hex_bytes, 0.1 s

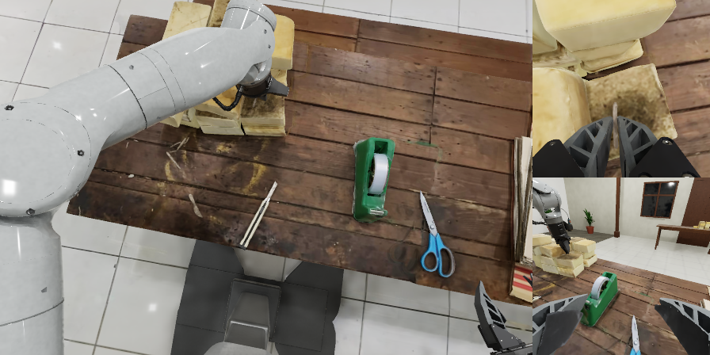R 389 509 -64, -21 26 94, 97 -3 23, 79. L -22 641 343, 6 98 19, 94 1 -33, 4. Camera 763, 0 98 22, 100 0 0

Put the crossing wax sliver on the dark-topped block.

8008008008008008000007EE8198297ED7FE7FDF79
